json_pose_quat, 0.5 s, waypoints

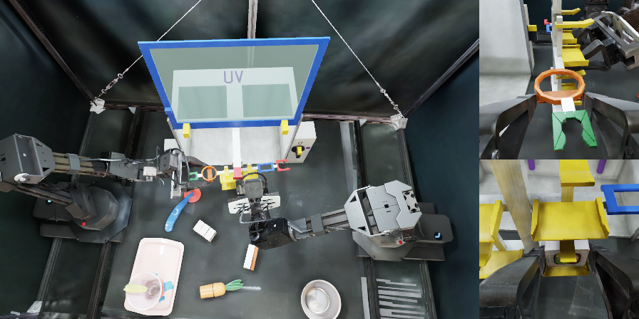R 107 -26 125, 89 15 -43, 18 -98 5, 37. L 109 107 152, 9 -97 -24, -100 -9 0, 46. Camera -192 -4 1000, 39 2 -92, 6 -100 1
{"right": {"position": [0.107, -0.026, 0.125], "rotation": [0.029, -0.840, -0.092, -0.534], "gripper": 0.037}, "left": {"position": [0.109, 0.107, 0.152], "rotation": [0.416, 0.582, -0.531, 0.455], "gripper": 0.046}}

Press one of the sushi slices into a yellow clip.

{"right": {"position": [0.106, -0.026, 0.124], "rotation": [0.025, -0.842, -0.091, -0.532], "gripper": 0.000}, "left": {"position": [0.106, 0.106, 0.154], "rotation": [0.414, 0.580, -0.528, 0.462], "gripper": 0.000}}
